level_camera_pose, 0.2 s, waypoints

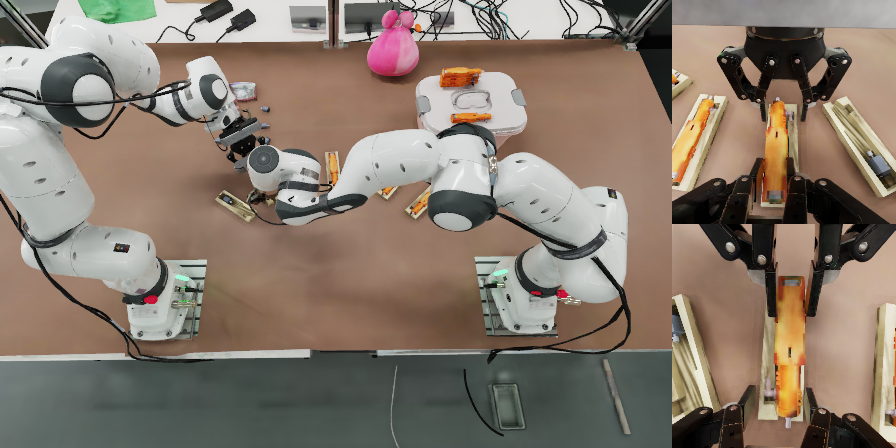R -209 1031 519, -14 97 21, 84 0 55, 50. L -255 995 598, 34 79 -50, -83 1 -56, 24. Camera 1052, 0 93 38, 100 0 0
R448758380486597521584500555050 L436749400534579450417501444024

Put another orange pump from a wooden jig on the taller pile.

R448758380486597521583500555060 L436745399534579449417500445000
